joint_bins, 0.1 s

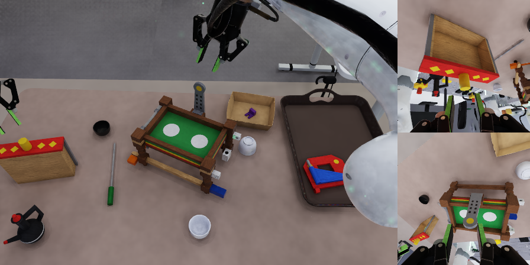R joints 16 31 12 -56 14 88 54, 613 -57 272, -15 32 -93, -47 -86 -22, 42. L joints -46 17 66 -101 -32 71 -17, 463 412 194, -43 -47 -77, 70 -71 4, 36. Camera 12 -52 743, 63 2 -78, 3 -100 0

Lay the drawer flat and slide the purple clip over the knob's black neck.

125 131 127 131 128 125 129 123 131 135 124 135 128 123 134 105
